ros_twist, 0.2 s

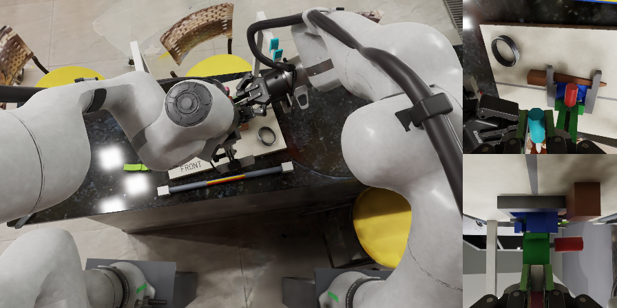R 494 30 105, -27 88 -40, -96 -30 1, 12. L 405 22 175, 32 -18 -93, -28 92 -27, 16. Camera 75 5 917, 32 2 -95, 4 -100 -1

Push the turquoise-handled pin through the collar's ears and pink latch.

right_twist: {linear: {x: 0.000, y: 0.000, z: 0.000}, angular: {x: 0.00, y: 0.00, z: 0.00}}
right_gripper: {position: 0.000}
left_twist: {linear: {x: 0.000, y: -0.002, z: 0.000}, angular: {x: 0.00, y: 0.00, z: 0.00}}
left_gripper: {position: 0.000}
